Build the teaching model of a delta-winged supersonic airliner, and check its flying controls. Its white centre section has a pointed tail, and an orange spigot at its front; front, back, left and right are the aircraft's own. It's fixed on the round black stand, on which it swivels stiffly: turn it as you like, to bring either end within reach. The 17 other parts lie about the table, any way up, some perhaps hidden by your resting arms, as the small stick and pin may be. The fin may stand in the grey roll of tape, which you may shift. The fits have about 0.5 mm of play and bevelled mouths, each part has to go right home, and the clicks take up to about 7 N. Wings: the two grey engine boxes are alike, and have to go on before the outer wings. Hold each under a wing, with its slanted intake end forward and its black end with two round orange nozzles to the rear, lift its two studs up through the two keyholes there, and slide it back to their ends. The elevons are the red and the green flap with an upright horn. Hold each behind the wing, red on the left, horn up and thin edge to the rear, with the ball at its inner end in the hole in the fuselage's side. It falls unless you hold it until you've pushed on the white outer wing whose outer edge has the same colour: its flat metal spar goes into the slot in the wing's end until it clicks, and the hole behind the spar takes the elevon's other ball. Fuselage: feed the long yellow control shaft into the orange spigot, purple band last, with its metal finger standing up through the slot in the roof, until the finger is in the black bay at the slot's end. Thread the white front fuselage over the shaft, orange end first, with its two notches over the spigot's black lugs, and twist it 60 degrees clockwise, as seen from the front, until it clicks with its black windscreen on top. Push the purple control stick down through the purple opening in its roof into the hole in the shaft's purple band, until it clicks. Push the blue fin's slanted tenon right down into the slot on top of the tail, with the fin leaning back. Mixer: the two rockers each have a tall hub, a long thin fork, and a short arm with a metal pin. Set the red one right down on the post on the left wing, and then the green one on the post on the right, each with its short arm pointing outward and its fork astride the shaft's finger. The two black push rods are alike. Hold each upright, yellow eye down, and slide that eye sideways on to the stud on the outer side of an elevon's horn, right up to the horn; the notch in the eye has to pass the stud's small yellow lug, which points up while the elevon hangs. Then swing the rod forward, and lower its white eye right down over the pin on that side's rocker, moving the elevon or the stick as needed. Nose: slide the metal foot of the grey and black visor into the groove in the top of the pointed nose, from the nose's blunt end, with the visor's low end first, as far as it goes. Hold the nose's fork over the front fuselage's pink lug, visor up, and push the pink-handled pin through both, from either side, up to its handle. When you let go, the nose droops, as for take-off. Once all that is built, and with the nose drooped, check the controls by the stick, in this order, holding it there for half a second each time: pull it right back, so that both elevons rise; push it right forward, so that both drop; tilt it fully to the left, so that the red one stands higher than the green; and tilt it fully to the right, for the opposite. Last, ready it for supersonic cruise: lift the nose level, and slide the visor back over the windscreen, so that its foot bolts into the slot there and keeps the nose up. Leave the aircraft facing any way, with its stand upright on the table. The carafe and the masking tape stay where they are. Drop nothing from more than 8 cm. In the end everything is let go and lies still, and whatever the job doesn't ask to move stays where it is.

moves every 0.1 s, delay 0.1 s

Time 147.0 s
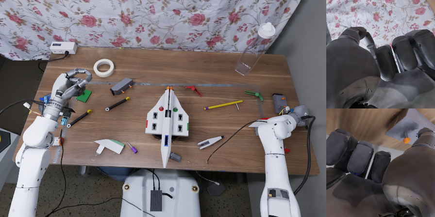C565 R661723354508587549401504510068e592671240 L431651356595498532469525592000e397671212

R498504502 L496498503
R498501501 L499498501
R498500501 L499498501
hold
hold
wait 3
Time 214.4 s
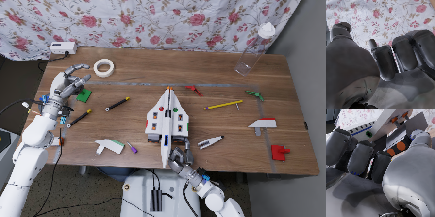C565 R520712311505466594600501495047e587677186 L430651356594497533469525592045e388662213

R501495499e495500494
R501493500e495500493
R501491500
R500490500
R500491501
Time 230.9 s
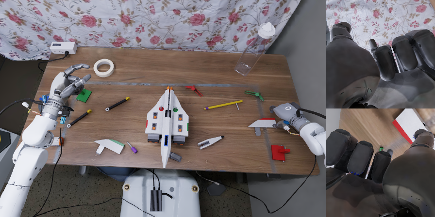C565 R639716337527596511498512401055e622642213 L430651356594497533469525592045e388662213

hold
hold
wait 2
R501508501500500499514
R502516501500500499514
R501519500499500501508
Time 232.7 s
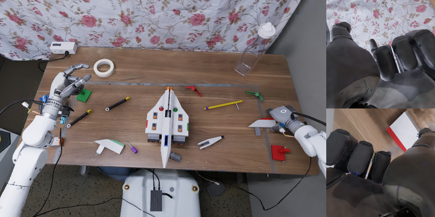C565 R640727338528595511499511401068e620646217 L430651356594497533469525592045e388662213

R504517503
R502511503
R502504502501500500493
R500502501500500500493
hold
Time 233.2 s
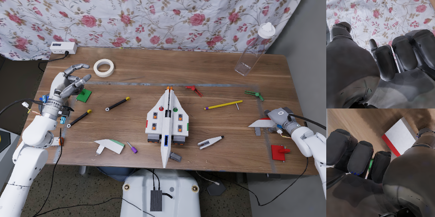C565 R641732339528595510500511401064e619649220 L430651356594497533469525592045e388662213

hold
hold
hold
R501501499500500500492
R501502499500500500492
R500502500500500500492
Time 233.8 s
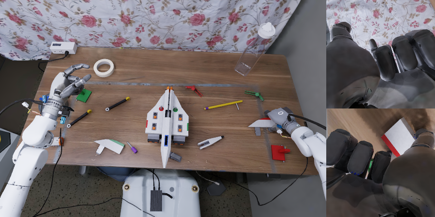C565 R641732339529595510499511401055e619649220 L430651356594497533469525592045e388662213

R499502500
hold
hold
R499501500500500500460
R499501500500500500460
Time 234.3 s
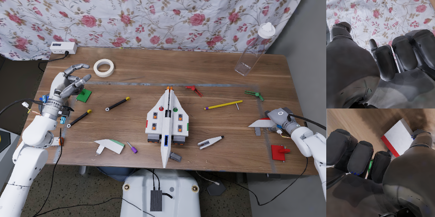C565 R641733339529595510499511401048e619649220 L430651356594497533469525592045e388662213

R500501500500500500460
R500501500500500500460
R500501499500500500460
R500497499
R500494499
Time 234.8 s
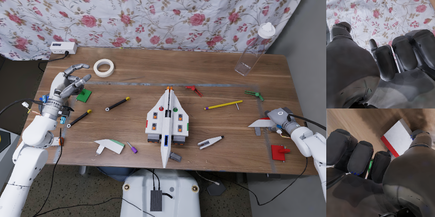C565 R641733339529595510499511401048e619648219 L430651356594497533469525592045e388662213

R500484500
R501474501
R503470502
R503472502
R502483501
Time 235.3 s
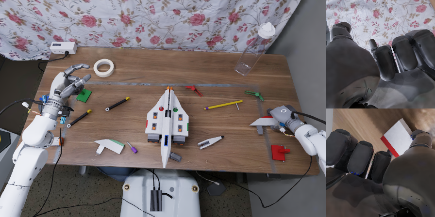C565 R641724339528595510499510401048e620645218 L430651356594497533469525592045e388662213

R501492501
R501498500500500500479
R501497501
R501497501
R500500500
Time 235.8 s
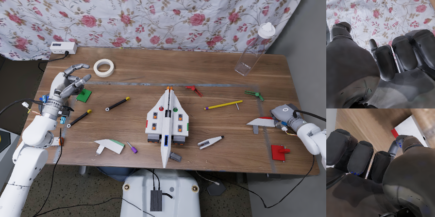C565 R641723338528595510499510401000e621644217 L430651356594497533469525592045e388662213

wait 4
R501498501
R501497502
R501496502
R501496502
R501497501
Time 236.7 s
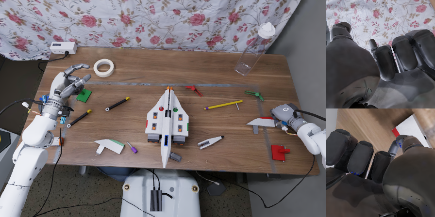C565 R641722339528595510499511401000e621644217 L430651356594497533469525592045e388662213

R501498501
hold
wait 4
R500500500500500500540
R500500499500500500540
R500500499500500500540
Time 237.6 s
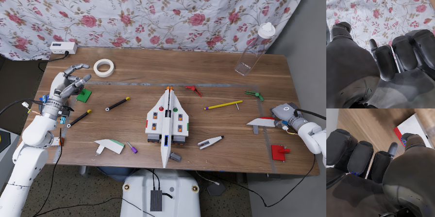C565 R641721339528595510499511401035e621644217 L430651356594497533469525592045e388662213

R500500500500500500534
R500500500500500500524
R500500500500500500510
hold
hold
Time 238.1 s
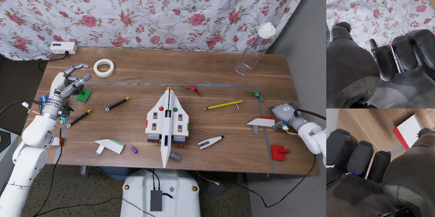C565 R641721339528595510499511401067e621644217 L430651356594497533469525592045e388662213

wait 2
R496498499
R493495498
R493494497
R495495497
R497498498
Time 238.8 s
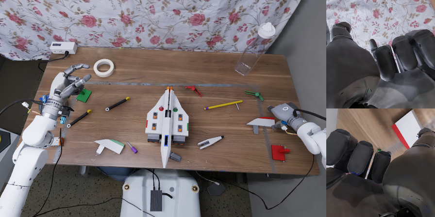C565 R639719338528595510499511401067e621643216 L430651356594497533469525592045e388662213

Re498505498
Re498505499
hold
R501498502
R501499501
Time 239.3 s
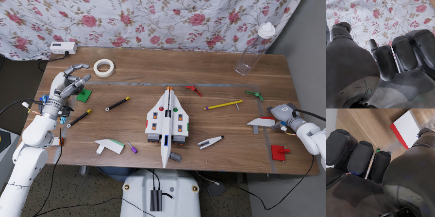C565 R638719338528595510499510401067e621644215 L430651356594497533469525592045e388662213

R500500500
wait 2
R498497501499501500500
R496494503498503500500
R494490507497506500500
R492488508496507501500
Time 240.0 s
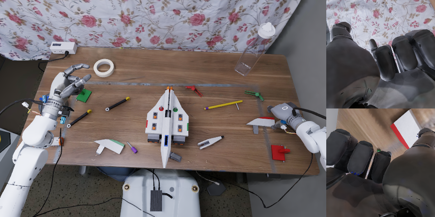C565 R638718338529596505494507400067e621645216 L430651356594497533469525592045e388662213

R494501506498504501500
R499513505
R501518500
R501514500
R501506501
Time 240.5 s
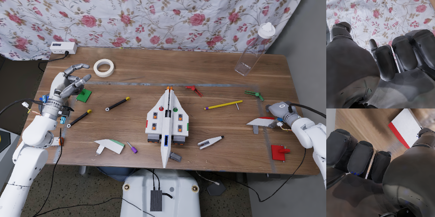C565 R637721340529596502491505401067e620647218 L430651356594497533469525592045e388662213

R500502500
hold
hold
R502508501
R504515501
R505522500
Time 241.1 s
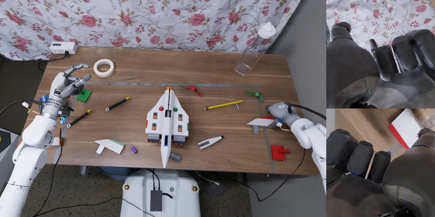C565 R638725340529596503491505401067e619648219 L430651356594497533469525592045e388662213

R505523500
R504518500
R502514500
R501506501500499500493
R500503501500499500493
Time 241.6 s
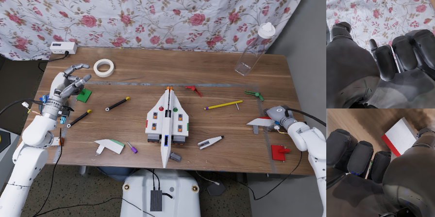C565 R640732340528596502491505400067e618650221 L430651356594497533469525592045e388662213

hold
hold
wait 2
R500501500500500500492
R500502500500500500492
R500502500500500500493
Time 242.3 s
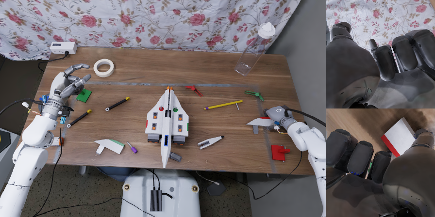C565 R640733340529596503492505400055e617651222 L430651356594497533469525592045e388662213

hold
hold
hold
R500501500500500501460
R500501500500500501460
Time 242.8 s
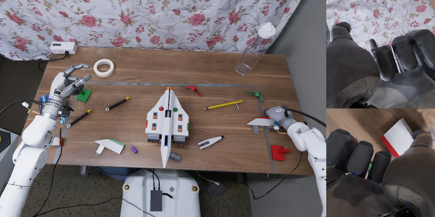C565 R640733340528596503492505400048e617651222 L430651356594497533469525592045e388662213

R500500499500500500460
R499500499500500500460
R500500499500500500460
R501497500
R501493500
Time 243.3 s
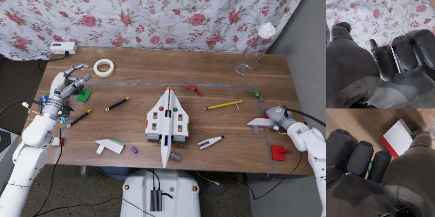C565 R640733340528596503492505400048e618650222 L430651356594497533469525592045e388662213

R501484500
R501476501
R501473501
R501474501
R501484500
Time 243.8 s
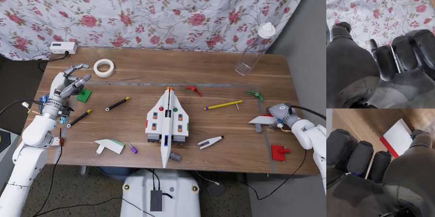C565 R640724340528596502492505400048e619647220 L430651356594497533469525592045e388662213

R501493500
hold
hold
hold
hold
hold
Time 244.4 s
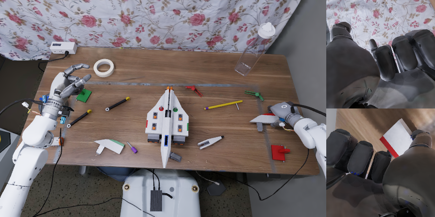C565 R640722340528596503492505400048e620646219 L430651356594497533469525592045e388662213

hold
hold
R492496500499498501490 L506496496503503502486
R484491500499496503490 L512492492505506504486
R470482501498492505490 L521486487509510508494
R462476500497489506490 L527482483512513511500
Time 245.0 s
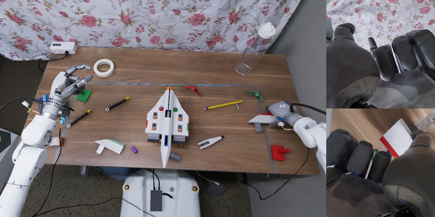C565 R633719340523597502497502400048e621645220 L435648353597501525475517595033e388661215

R450469500498486507490 L534476477515517514500
R444463500499485508490 L538473474517520516500
R440461499500484509490 L539471472519520517500
R441461498500484510490e498501510 L539471472521520517500
R441462497501484510490e497504511 L538471471521519518500
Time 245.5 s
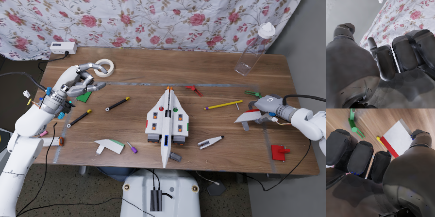C565 R605703338507600502523500403048e622641223 L454636338597525495509484598033e386657224

R439460498503484511490 L537470471522519518500
R439460495503485511490 L536470470523518517500
R439463493503485511490 L536470471523518517500
R439464492503485512490 L535471470524518516500
R440463491503485513490 L535470469526518516500
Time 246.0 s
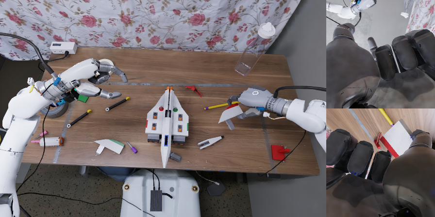C565 R574684335485599505546512412048e620642228 L472623323580558483547458577033e387651240

R440462491504486513490 L535473469526517515500
R440462490504486513490 L535474468526517515500
R439462488504486514490 L532479471524515513500
R440462488504486515490 L529482475522513510500
R440461487503486515490 L525493482515509507500
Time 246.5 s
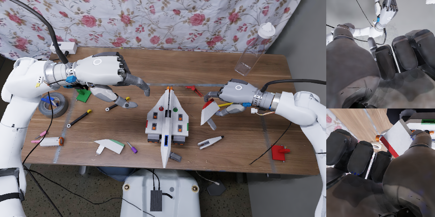C565 R545665329460591505561530427048e616646236 L487614308560580494575447541033e391645255

R439460487503486515490 L522502486510507505500
R440459486503486515490 L516509492505504503500
R440459485502486515490 L511510496
R446463486501487513490 L505506499
R451467487501488511490 L502503498
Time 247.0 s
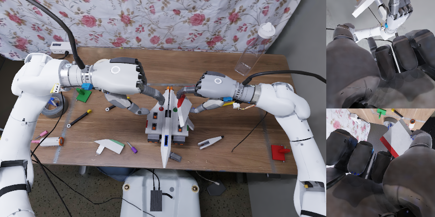C565 R517646323438578496565549442048e608651246 L494616305556583498579448532033e394644261

R461473490501491509490 L501501499
R467477491500493508490
R477483494500495506490
R483488495500496504490
R492494498
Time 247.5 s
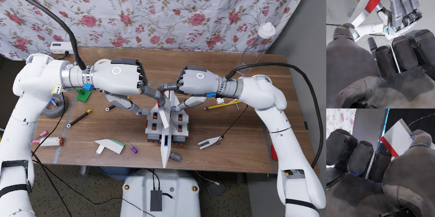C565 R503636319430570489565557450048e601654254 L494616305556583498579448532033e394645261

R496498500
hold
hold
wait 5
L504507500
L507514500
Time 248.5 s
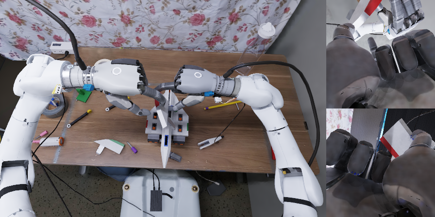C565 R502635319430570488565557451048e600654255 L495617305556583498579447531033e395645260

L505511499
L505508499
L505508500
L506509499
L505508499
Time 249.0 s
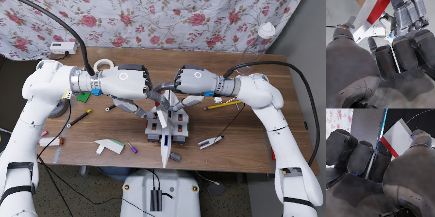C565 R502635319429570488565557451048e600654255 L498623304556583498579448531033e396648260

L504506499500500499500
L504506500
L504506500
L504505500
L502503500499500500467
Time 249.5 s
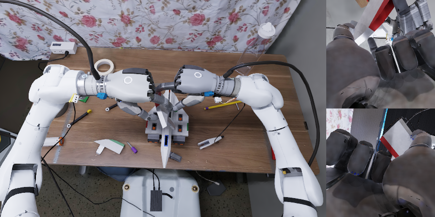C565 R502635319429570488565557451048e600654255 L500626304556583498579447532033e397650259

L500501499499500500467
L500500500500500500491
L500500500500500500491
L500500500500500500491
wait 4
R500500500500500500519
R500500500500500500519
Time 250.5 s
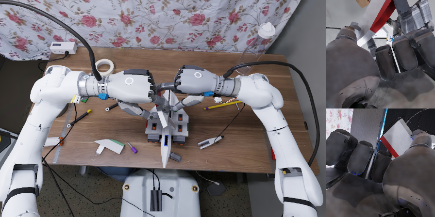C565 R502635319429570488565557451048e600654255 L500626304557582498579447532011e398651259

R500499500500500500517
hold
hold
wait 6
R507494501 L497505502496499502491
R513488502 L495510504491497504491
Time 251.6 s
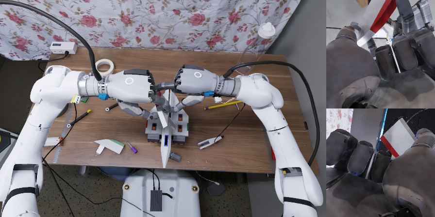C565 R502634319429570487565558451061e601653255 L500626304556583496579448533011e397650259

R521483506500501500500 L491519508484495507491
R525480508499502500500 L488525510480494509491
R532490515492508505500 L484532513474491511491
R536501521485512509500 L482535515470489513491
R541516525478516513500 L480538515468489513491
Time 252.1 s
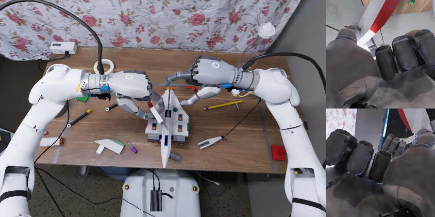C565 R515627324423562487556557440061e606650250 L494639310544584470579479557011e392647256

R543521527476518515500 L480537514468489512491
R545525527475519516500 L479536514469488512491
R545526525476519516500 L479535513469487511491
R545527524476519516500 L479534512469486510491
R545528523477519517500 L479534512469485510491e493486501
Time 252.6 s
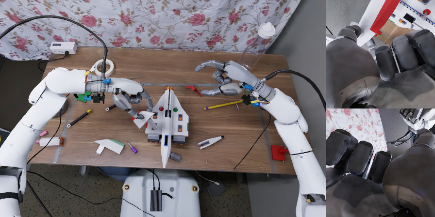C565 R537634338405531495516536408061e612655232 L484657316539565435564531570011e389643255

R546529523478519517500 L478534511469485510491e493485502
R547529523478519517500 L477535512469484510491
R548528522479519517500 L477534510469483510491
R548527521480519517500 L478533510470482509491
R544525518482518516500 L478532510471482509491
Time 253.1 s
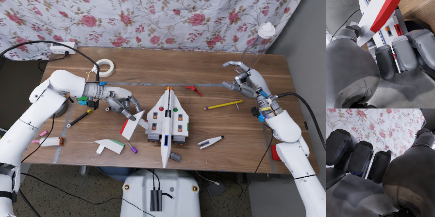C565 R562646350403501523477499403061e614657217 L473675321552532421536575555011e388639256

R540522516484516514500 L478532509471481509491e500492507
R532518512488513511500 L480531509472480508491e501491508
R527514510491511508500 L478533509473480510491
R519509507493508506500 L482531508475482509491
R514506504495506504500 L488528507478483508491
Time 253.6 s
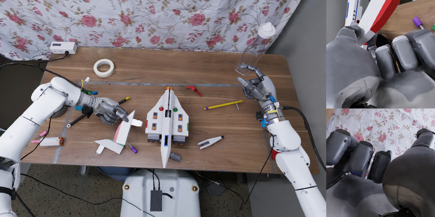C565 R577654356411490545459474413061e614658211 L463691324574506433509598519011e389638259

R507503501498503502500 L497522505484487506491
R502502500 L504518503489491505491
L511511502495496502491
L513507501e503498505
L508503500e500496503
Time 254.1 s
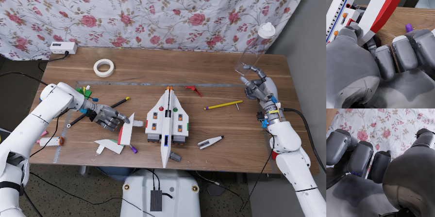C565 R579654357412489547457472414061e614658210 L466700325582500443502600503011e392639262

hold
L498499502
L499499502
L499499502
hold
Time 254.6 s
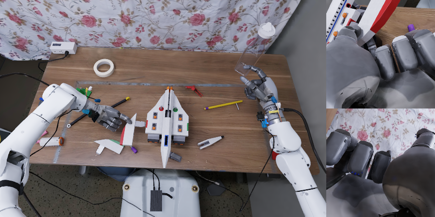C565 R579654357413489547457472414061e614658210 L466700325582501443501600503011e392639263

hold
hold
hold
R506505496501500495468
R512510491502500491468
R524517484502500484487
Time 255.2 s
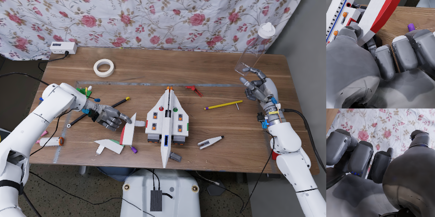C565 R580656355412494547456476414029e615656208 L466700325582501443501600503011e392639263

R532522479502500479500
R542529473501499472500
R546534468501499468500
R550535466499499467500
R550535465497498467500
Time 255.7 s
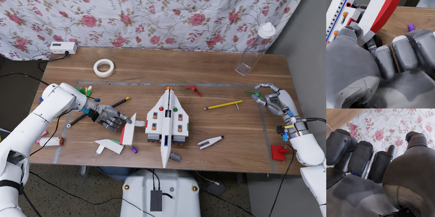C565 R598670341418536545452501412029e619647200 L466700326582501443501600503011e392639263

R550533465495497467500
R549531464494497467500
R548529464493496468500
R547527465491495468500
R547526465490495469500
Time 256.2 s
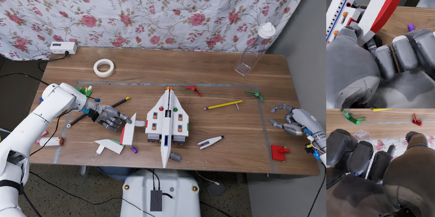C565 R621688323451582531466515407029e622636191 L466700326582501443501600503011e392639263

R545524466490494470500
R544525466488494471500
R542526466487494472500
R535525471489494476500
R529524476490495480500
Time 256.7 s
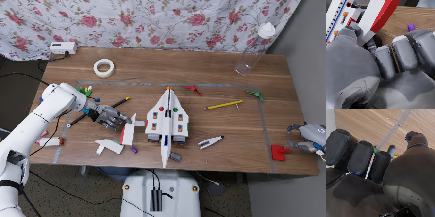C565 R642702306497600508483508402029e623631187 L466700326582501443501600503011e392639263

R518525485493497488500
R509524493496498494500
R503522497498499497500
R501517499
R500507502
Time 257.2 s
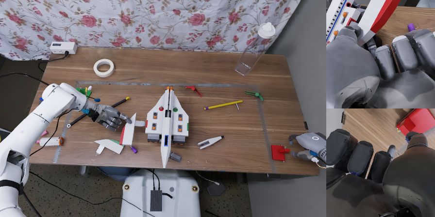C565 R647714301509600501487502401029e623630188 L466700326582501443501600503011e392639263

R501502502
R501498502
R500499502
R500499501
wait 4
R500507501500500501500
R500515502
R500523500500501501500
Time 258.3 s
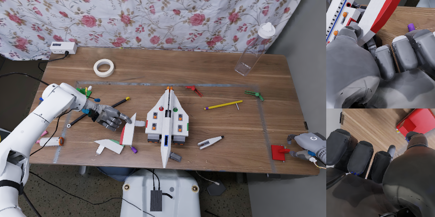C565 R647716302509600501486503401029e623631189 L466700326582501443501600503011e392639263

R500526499
R500521499
R500515499
R500507500500500500469
R500504500500500500469
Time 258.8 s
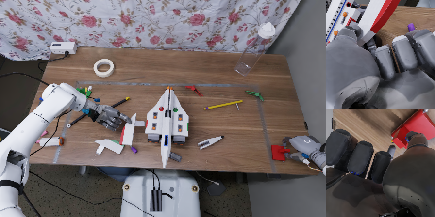C565 R647725301508600501486503401008e623632192 L466700326582501443501600503011e392639263

R500501500500500500494
R500502499500499500494
R500502499500499500494
R500498499
R500495498
